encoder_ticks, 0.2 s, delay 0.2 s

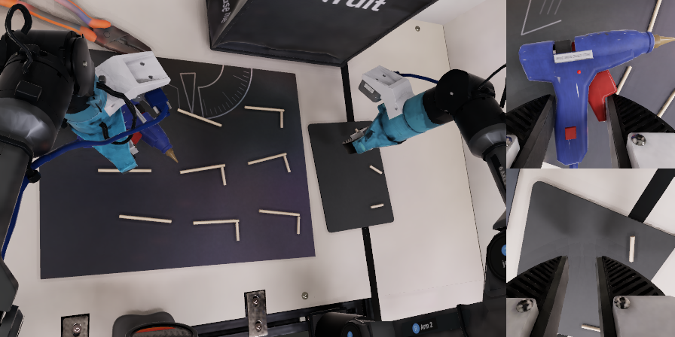R joints -13 106 -75 0 65 -39, 336 -359 51, -2 0 -100, 45 -89 -1, 24. L joints -20 108 -75 -25 58 56, 335 85 60, -1 -38 -92, -89 -43 19, 45. Camera 153 195 720, 17 -44 -88, -9 -90 43
1897,3250,1194,2052,2789,1609,24,1822,3274,1190,1759,2713,2690,45

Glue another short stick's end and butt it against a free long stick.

1841,3290,1131,2051,2811,1518,24,1822,3274,1190,1759,2713,2690,0
